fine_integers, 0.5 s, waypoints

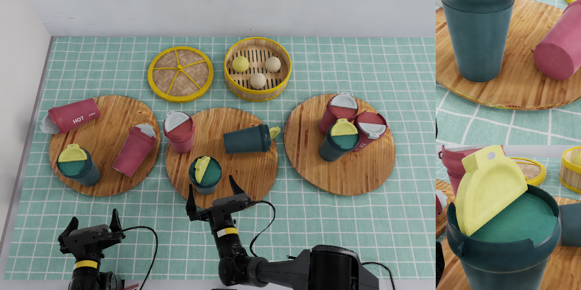R 250 33 131, 94 25 -22, 25 -97 -2, 99. L 164 332 104, 90 15 -40, 20 -98 7, 100. Camera 6 1 969, 39 2 -92, 2 -100 -1
24996,3252,13086,-23100,-2786,-18408,9879,16357,33208,10439,-25641,-3099,-16945,9980

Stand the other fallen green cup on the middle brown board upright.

27382,3069,21131,-20665,906,-14063,9956,16368,33190,10460,-25646,-3109,-16962,9980
